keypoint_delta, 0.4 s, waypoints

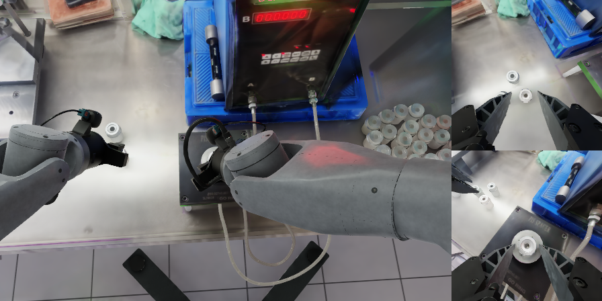R -16 751 266, -26 88 40, 82 -1 57, 40. L -234 783 304, 15 88 46, 95 0 -31, 45. Camera 879, 0 94 35, 100 0 0

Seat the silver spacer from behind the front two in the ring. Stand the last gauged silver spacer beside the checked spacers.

R501482499496501499505500503 L501501500503500498495500501
